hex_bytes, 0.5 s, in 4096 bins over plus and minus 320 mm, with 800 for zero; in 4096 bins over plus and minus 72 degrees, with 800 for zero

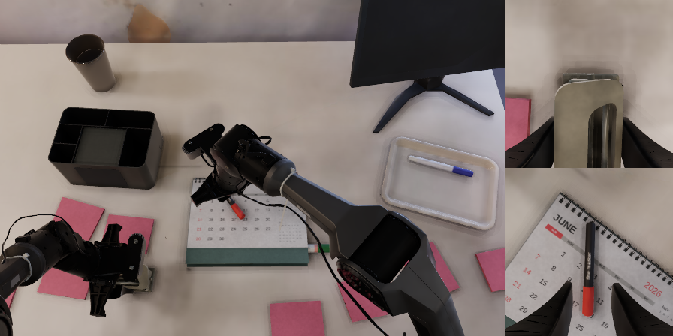R -63 765 339, -12 98 16, 81 1 59, 31. L -263 828 175, 26 97 -1, -5 0 -100, 49. Camera 849, -2 90 44, 100 2 0

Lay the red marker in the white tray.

7EB7EC90D7F47B0814AFC8148097B37F77FF7FB55E
